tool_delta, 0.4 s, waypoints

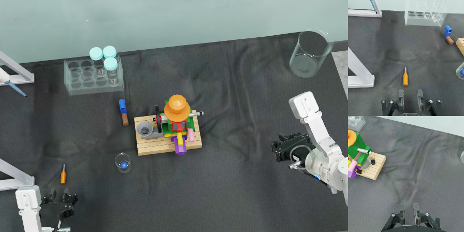R 240 909 385, -33 70 63, 88 0 47, 16. L -279 1032 292, 0 51 86, 99 -9 5, 25. Camera 1083, 0 90 44, 100 0 0

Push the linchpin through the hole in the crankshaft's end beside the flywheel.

R500500500500500500499 L499492566503501510499
